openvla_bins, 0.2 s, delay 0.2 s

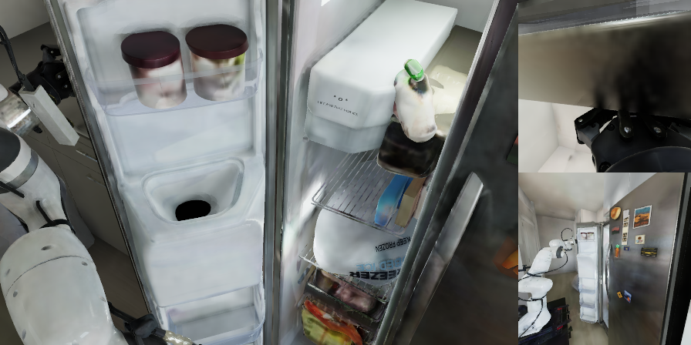R -326 -240 857, 59 -71 39, 14 56 82, 0. Camera 905, 0 -73 -68

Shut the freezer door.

128 132 123 128 129 129 0
